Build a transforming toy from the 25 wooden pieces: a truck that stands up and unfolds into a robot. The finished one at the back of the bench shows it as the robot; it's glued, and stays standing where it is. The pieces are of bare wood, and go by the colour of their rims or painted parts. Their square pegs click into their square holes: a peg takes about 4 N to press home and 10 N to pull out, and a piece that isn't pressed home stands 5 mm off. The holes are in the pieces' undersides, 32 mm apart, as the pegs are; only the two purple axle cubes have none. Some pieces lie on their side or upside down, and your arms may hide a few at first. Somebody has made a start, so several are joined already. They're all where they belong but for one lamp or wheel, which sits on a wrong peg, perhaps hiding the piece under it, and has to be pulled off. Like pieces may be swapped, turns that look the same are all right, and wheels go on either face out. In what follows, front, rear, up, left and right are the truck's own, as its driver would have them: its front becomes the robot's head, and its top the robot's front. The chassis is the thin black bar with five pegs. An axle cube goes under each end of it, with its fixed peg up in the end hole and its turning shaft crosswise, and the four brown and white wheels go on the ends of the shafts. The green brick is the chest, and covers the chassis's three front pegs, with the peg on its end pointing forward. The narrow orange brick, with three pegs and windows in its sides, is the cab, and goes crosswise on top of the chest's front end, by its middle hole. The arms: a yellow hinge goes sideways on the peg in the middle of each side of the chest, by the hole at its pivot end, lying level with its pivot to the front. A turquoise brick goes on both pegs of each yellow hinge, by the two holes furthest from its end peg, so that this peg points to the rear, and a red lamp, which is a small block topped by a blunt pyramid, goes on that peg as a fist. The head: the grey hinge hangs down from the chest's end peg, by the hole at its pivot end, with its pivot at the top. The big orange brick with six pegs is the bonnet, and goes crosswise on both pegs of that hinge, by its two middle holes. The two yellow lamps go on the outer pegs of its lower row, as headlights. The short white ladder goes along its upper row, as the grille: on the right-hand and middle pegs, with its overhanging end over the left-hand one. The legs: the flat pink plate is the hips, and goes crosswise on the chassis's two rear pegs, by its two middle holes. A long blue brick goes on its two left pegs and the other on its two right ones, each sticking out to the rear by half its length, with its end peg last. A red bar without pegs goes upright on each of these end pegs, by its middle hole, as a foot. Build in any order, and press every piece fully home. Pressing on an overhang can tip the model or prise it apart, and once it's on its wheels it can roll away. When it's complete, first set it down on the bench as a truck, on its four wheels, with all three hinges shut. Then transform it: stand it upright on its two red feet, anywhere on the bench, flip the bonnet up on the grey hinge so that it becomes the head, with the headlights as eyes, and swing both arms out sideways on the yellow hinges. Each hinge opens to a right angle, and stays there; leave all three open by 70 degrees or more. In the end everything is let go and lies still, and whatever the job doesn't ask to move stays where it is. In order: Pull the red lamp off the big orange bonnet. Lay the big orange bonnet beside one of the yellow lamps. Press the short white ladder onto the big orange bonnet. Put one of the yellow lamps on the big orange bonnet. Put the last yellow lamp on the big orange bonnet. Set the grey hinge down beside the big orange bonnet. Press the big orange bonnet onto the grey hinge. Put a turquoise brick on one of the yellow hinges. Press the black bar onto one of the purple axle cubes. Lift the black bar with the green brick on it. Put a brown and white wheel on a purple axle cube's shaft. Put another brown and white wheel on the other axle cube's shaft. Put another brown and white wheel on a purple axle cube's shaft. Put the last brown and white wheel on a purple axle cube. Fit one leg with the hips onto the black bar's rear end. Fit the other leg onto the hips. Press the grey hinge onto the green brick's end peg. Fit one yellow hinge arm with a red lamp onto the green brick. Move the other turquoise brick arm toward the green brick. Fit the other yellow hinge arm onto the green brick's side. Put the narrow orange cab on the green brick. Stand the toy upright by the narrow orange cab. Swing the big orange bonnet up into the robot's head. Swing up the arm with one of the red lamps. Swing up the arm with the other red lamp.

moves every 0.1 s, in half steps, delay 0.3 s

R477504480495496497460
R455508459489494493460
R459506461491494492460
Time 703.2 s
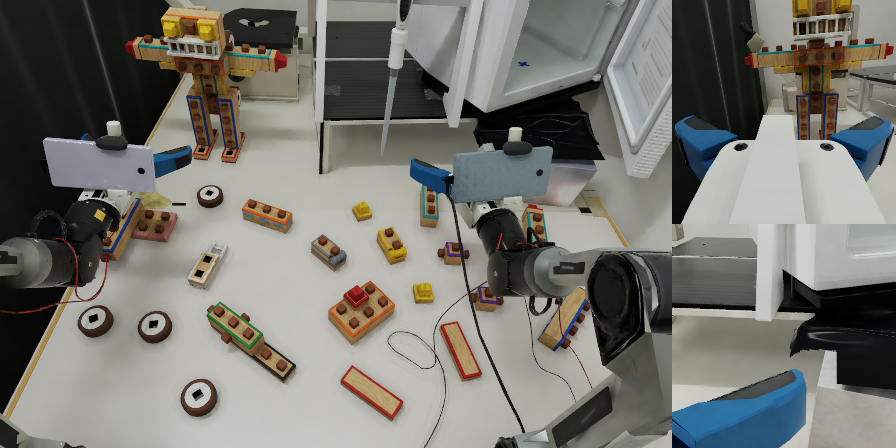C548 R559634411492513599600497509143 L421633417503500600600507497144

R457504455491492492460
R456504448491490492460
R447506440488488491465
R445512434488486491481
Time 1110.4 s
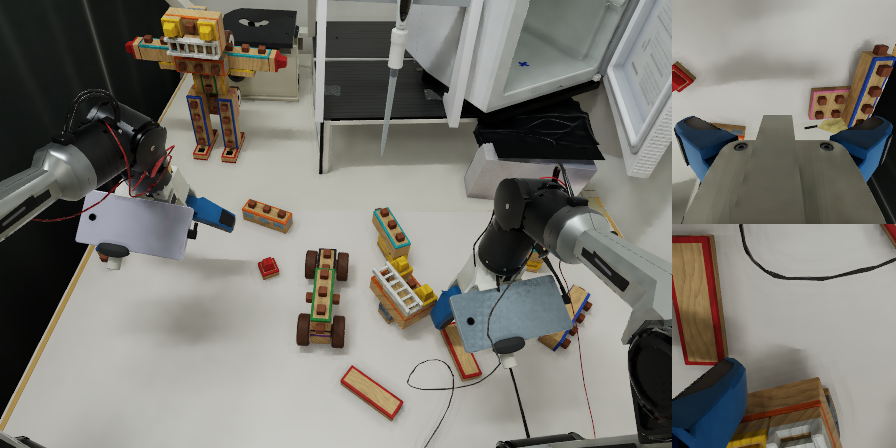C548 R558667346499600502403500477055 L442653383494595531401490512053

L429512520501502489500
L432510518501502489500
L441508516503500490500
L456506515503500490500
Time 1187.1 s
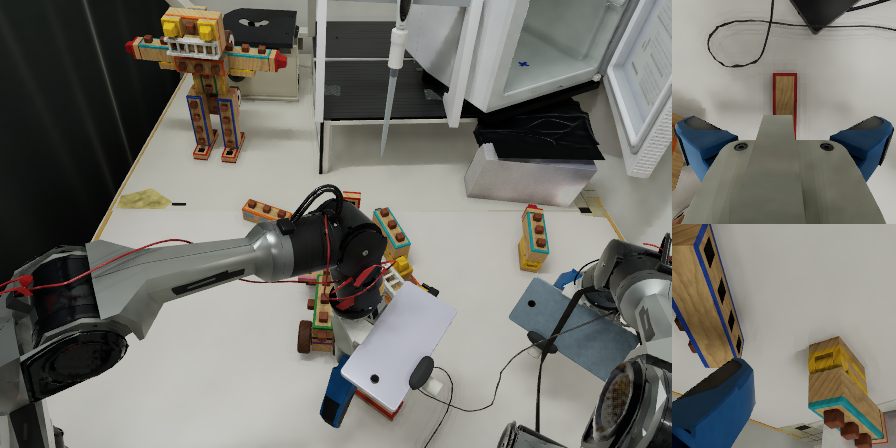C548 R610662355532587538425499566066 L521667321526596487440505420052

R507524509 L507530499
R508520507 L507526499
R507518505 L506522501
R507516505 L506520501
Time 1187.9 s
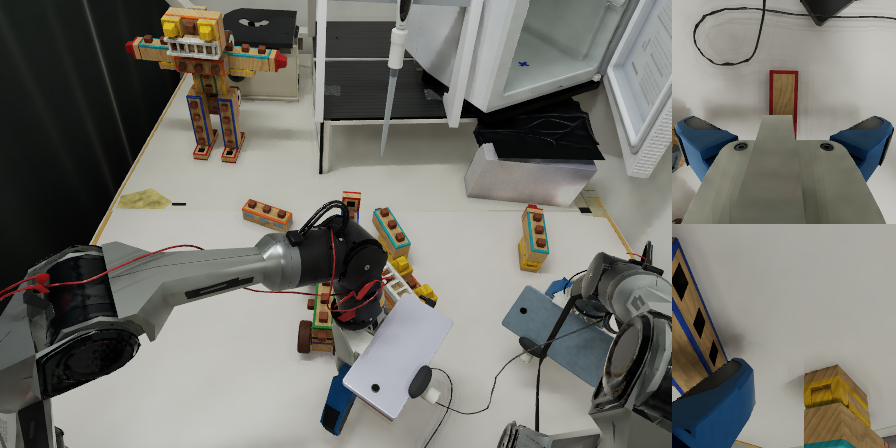C548 R611671357531587538425498566066 L521674320525596486441503419052

R506504498 L504510499
R506500498 L503508498
R504500499 L503506498
R506500498 L503506498
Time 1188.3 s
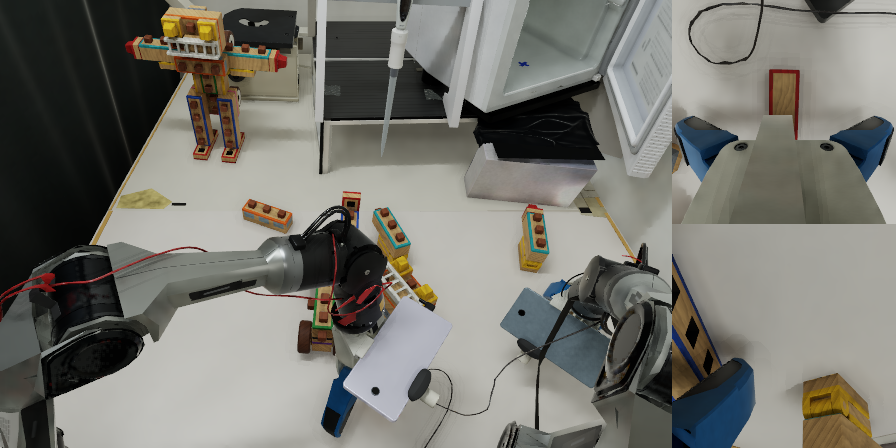C548 R612673357531587538425498566066 L521676320525596486442503419052

R506498498 L503506498
R504498499 L503504498
L502502499
L502502499
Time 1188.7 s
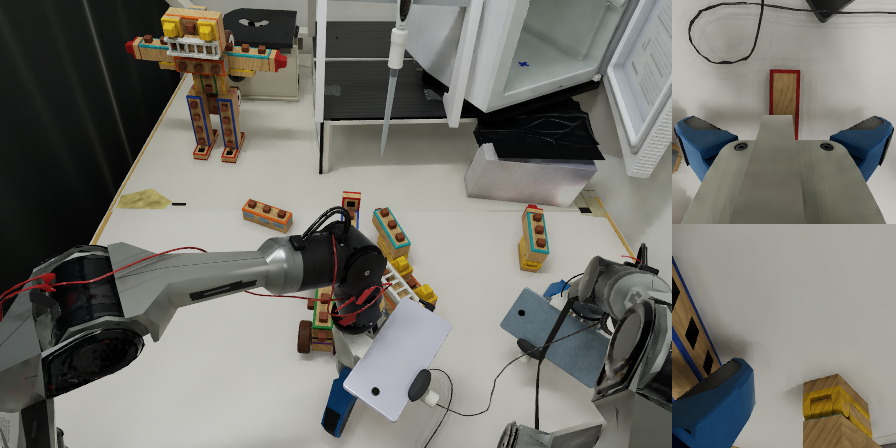C548 R612673357532587538425498566066 L522676320525596486441504419052

hold
hold
hold
hold
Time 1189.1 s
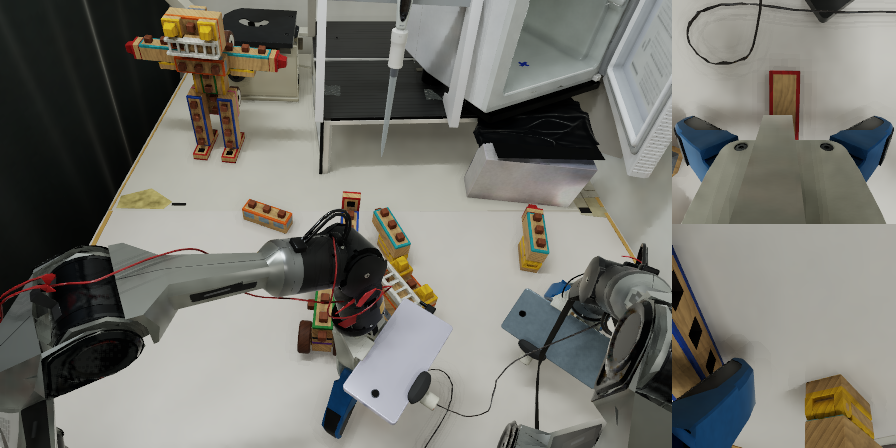C548 R612673357532587538425499566066 L522676320525596487441504419052

R500500500500500500460 L500500500501500502460
R500500500500500500460 L500500500500500500460
R500500500500500500460 L500500500500500500462
R500500500500498500461 L498498501500500500472
R500500500500498500461 L498498501500500500472
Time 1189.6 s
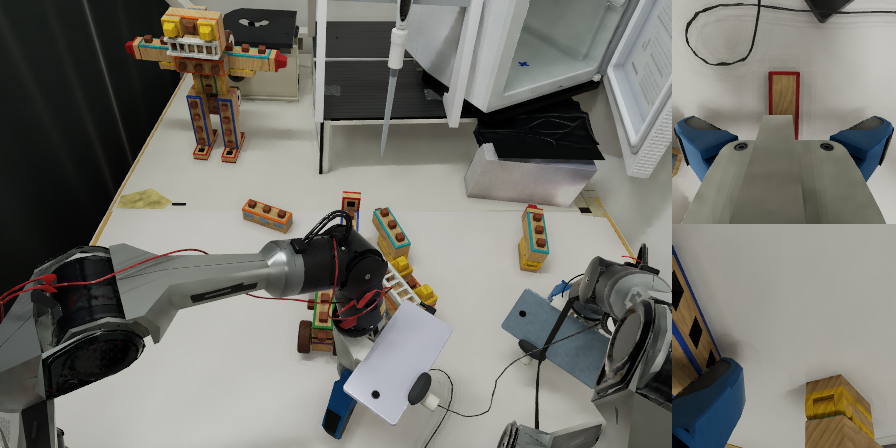C548 R612673357532587538425499566045 L522677320525596486441504420034

R500500500500500500461 L498498501500500500472
hold
hold
R498476501 L498474501
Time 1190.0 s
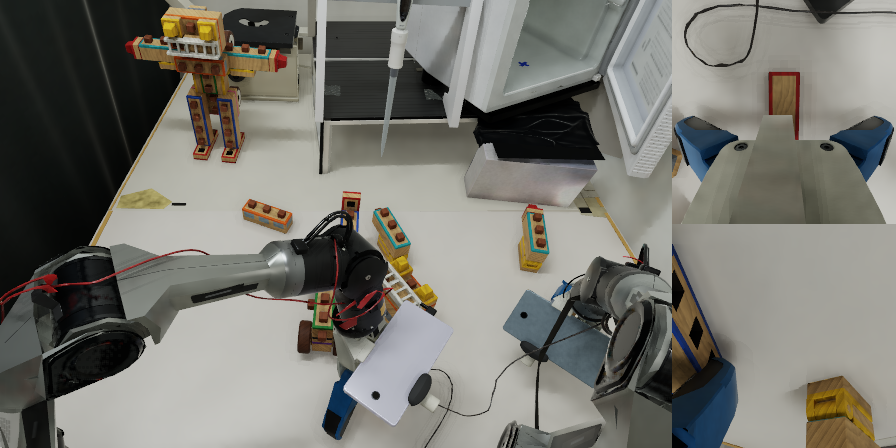C548 R612673357532587538424500565040 L522677320525596486441504420029

R497452502 L498452501
R497428522504488489490 L507430505504512489490
R497412545511478479490 L512416509507522479490
R494414561516468472490 L517416509509530470490
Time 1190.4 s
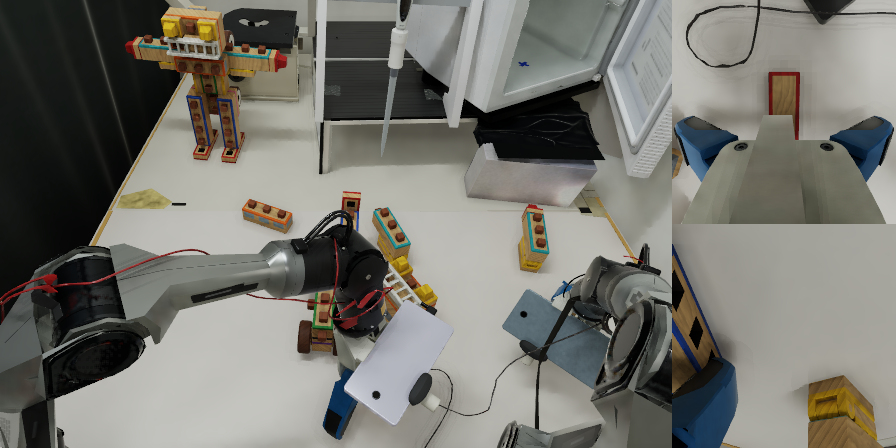C548 R612672357532587537425499566040 L522676320525596486440504420029

R492418565516466469490 L520422510511532466490
R486418572520464467490 L520428510514530466490
R482414578521462466490 L521436511516530465490
R473408579525462467490 L522434515520528464490
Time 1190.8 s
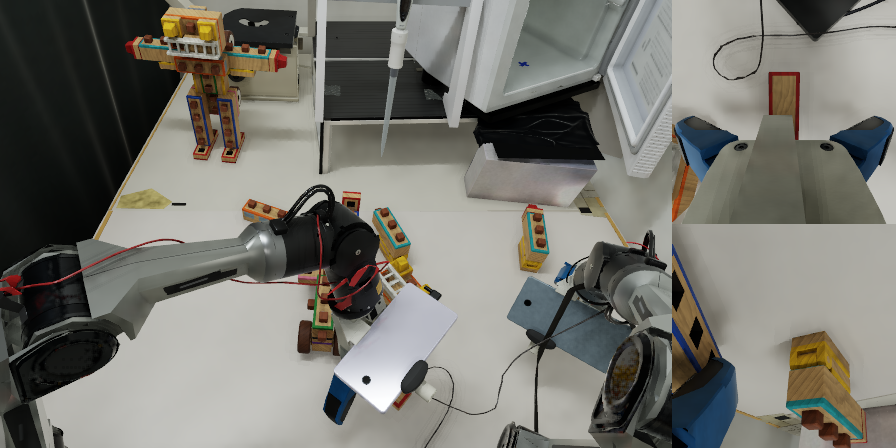C548 R611662362535583544419503558040 L524665321533593486432513428029

R467408577525462467490 L522432518523528464490
R458406573526462469490 L520430520526526465490
R452406571526460469490 L519430521527526463490
R442408566528460471490 L517428525530524464490
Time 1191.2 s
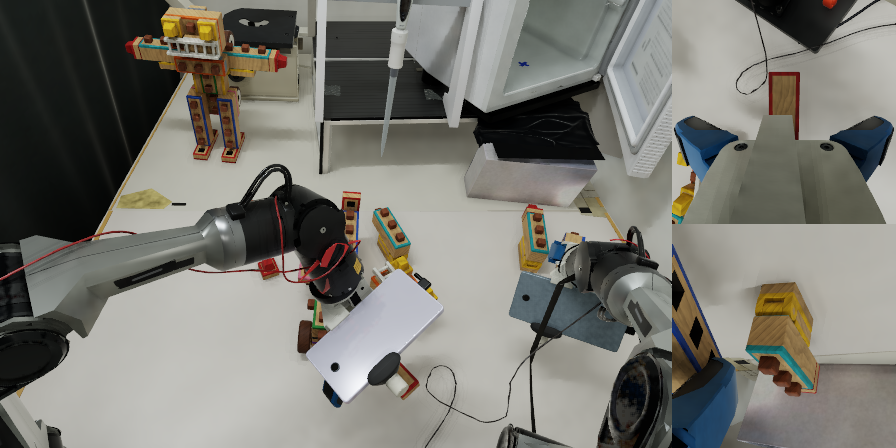C548 R608653372537573558410513541040 L527655322547587485425531442029

R436408561528460471490 L514426527531522465490
R426410555526460472490 L509424528534520466490
R420414547526460472490 L505424532535518467490
R418418539525462473490 L498432532536518472490
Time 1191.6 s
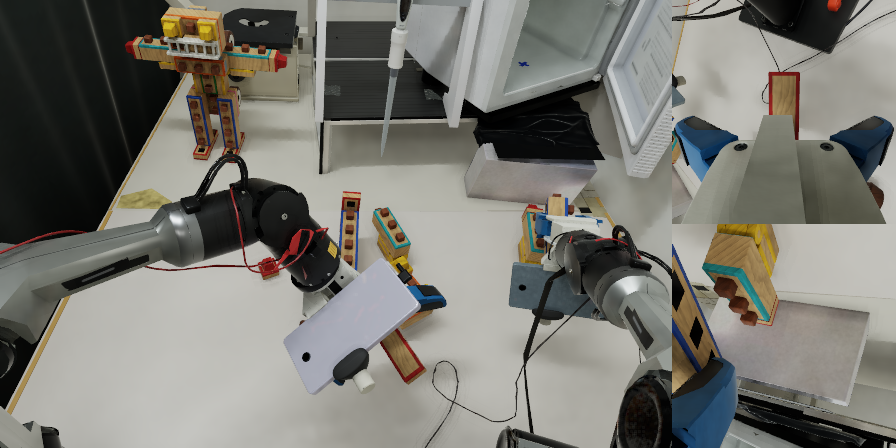C548 R601641383533560573406522524040 L529646324560579489425551459029

R419422533524464476490 L492438535536516474490
R433434525521470481490 L491450527530512479490
R431438519519472482490 L485456530529512482490
R426436515521470481490 L479460532532512482490
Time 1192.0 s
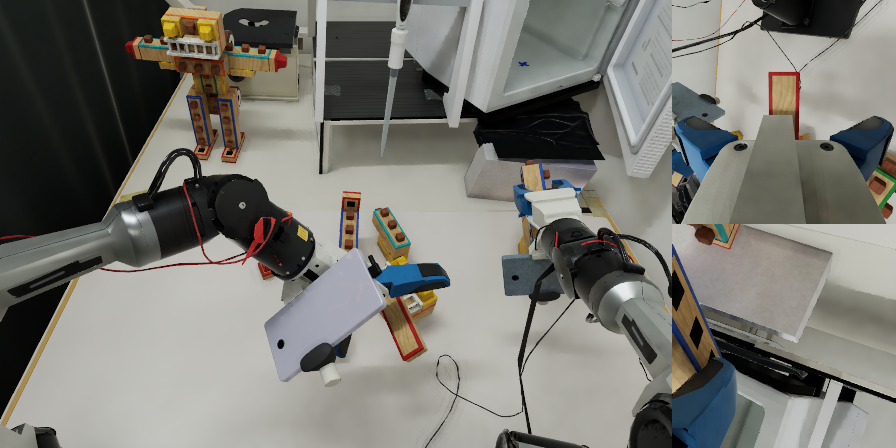C548 R589631390523547585406533508040 L529637328571570494430568478029

R433440512520472484490 L479464529532510485490
R428438508520472484490 L475466530533510487490
R420436505522470485490 L469468532533510487490
R426440503520472487490 L472472529531510488490
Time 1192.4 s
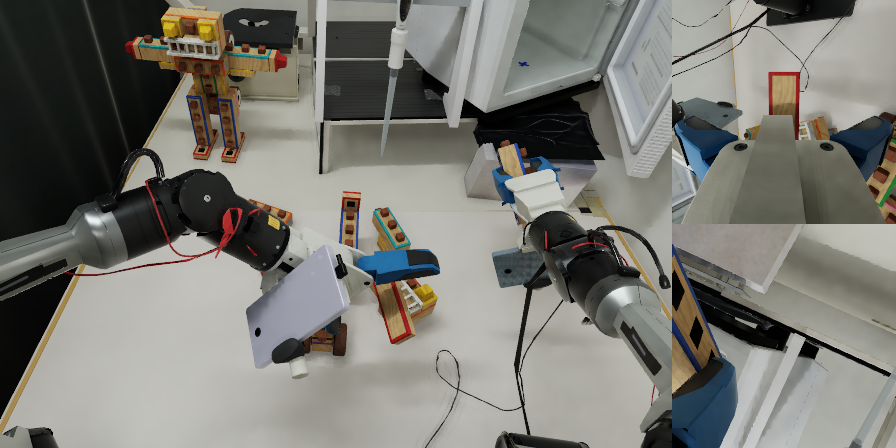C548 R579624394514539591409541496040 L526632332576565498435576495029

R422440501520470487490 L468476530533512490490
R416440497522468485490 L464478531535512490490
R425446495520472487490 L467480526531510491490
R420444492522470485490 L463484521534512491490
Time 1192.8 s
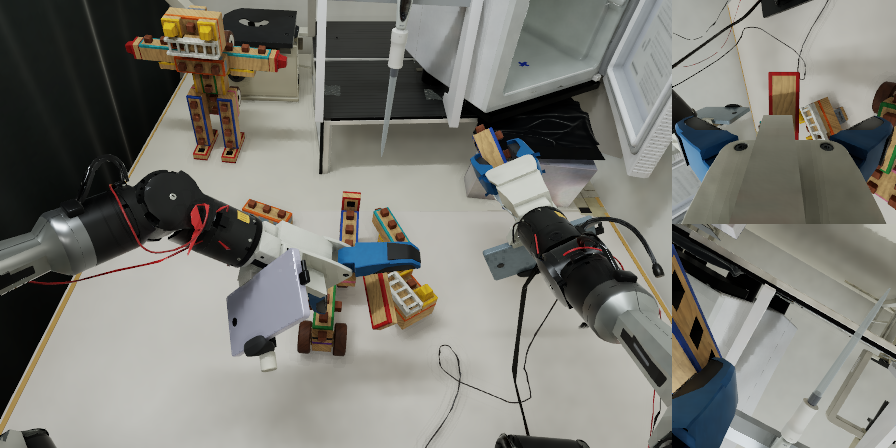C548 R568617395503530595414549487040 L521630336580561502440579511029

R416444487522468483490 L458484521537512492490
R432452488519472485490 L466486514529510492490
R426452484519470482490 L464484513532510492490
R420452482522466480490 L458482515538512493490
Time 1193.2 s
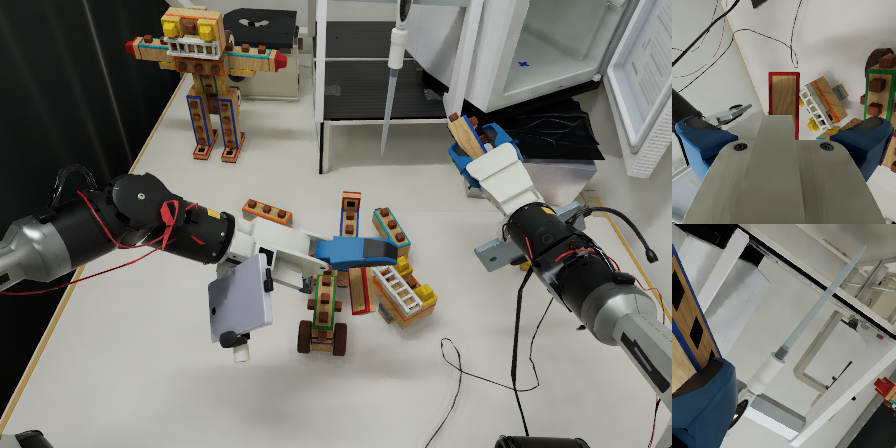C548 R557611395490523597420556479040 L514629341582557507444578528029

R413452480524464476490 L454482513545512493490
R410454476526462475490 L453480514548512493490
R415466476525460473490 L456478512551510493490
R420476476522460473490 L456476512551508493490
